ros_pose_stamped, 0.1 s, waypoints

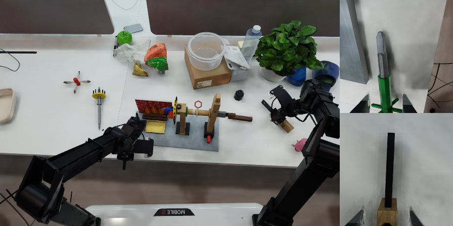R 420 -435 27, 34 20 -92, 52 -86 1, 41. L 286 187 27, 26 16 -95, -96 8 -25, 31. Camera -20 -14 863, 48 3 -88, -2 -100 -4
right_pose: {position: {x: 0.4197, y: -0.4347, z: 0.0270}, orientation: {x: -0.944, y: -0.264, z: -0.192, w: 0.051}}
right_gripper: {position: 0.0410}
left_pose: {position: {x: 0.2860, y: 0.1873, z: 0.0267}, orientation: {x: -0.676, y: 0.721, z: -0.033, w: 0.152}}
left_gripper: {position: 0.0309}

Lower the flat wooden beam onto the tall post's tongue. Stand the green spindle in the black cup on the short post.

right_pose: {position: {x: 0.4217, y: -0.4347, z: 0.0210}, orientation: {x: -0.945, y: -0.259, z: -0.193, w: 0.049}}
right_gripper: {position: 0.0372}
left_pose: {position: {x: 0.2880, y: 0.1873, z: 0.0207}, orientation: {x: -0.672, y: 0.725, z: -0.039, w: 0.148}}
left_gripper: {position: 0.0280}
